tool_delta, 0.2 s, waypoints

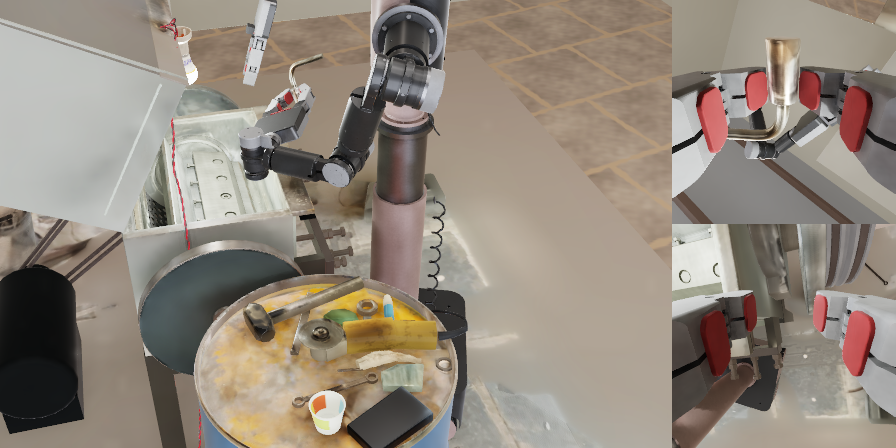R -273 1235 2349, -29 94 -18, -8 16 98, 66. L -111 1162 2123, 21 0 98, -90 39 19, 25. Base. Head 24 60. Camera 1378, 0 61 79, 100 0 0

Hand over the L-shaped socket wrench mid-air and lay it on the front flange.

R492451482507488517499 L500500500500500500499 B500500500 E499499
